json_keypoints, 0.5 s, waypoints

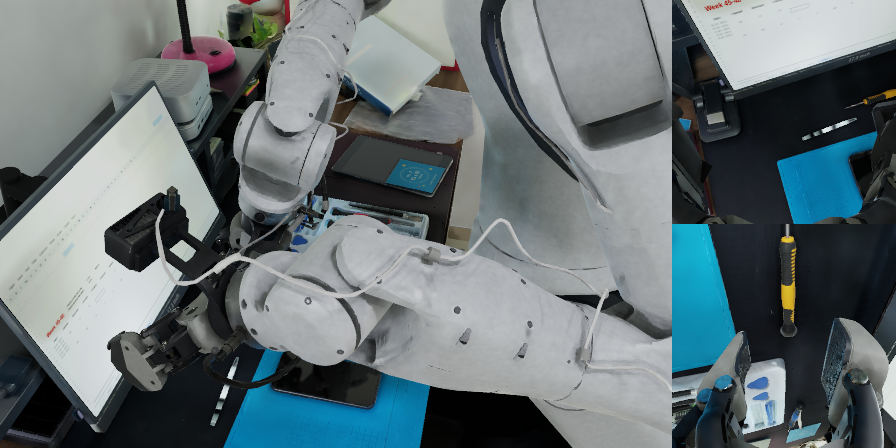R 352 137 76, 27 0 -96, 96 0 27, 54. L 353 341 213, 78 -23 -58, -29 -96 -2, 120. Camera 84 735 705, 18 -75 -63, -97 -23 0
{"right": {"points": [319.4, 137.5, 191.4, 316.7, 137.5, 65.9, 388.0, 137.4, 86.2]}, "left": {"points": [259.5, 368.0, 282.8, 332.6, 273.6, 211.6, 373.6, 407.7, 214.1]}}

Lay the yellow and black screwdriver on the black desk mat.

{"done": true}
